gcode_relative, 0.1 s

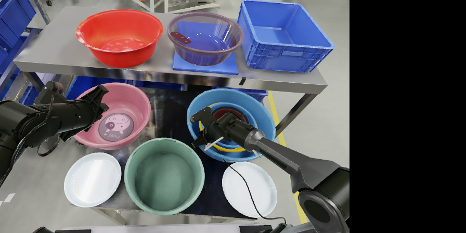R 350 -151 93, 41 3 -91, -51 84 -20, 22. L 297 190 300, 67 -20 -71, -45 65 -61, 18. Camera -14 8 701, 60 -4 -80, -1 -100 4

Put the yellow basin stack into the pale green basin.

T1 G91 G1 X-0.3 Y-0.7 Z9.8 A0.1 B-0.1 C0.2 S0.0
T2 G91 G1 X0.0 Y0.0 Z0.0 A0.0 B0.0 C0.0 S19.0
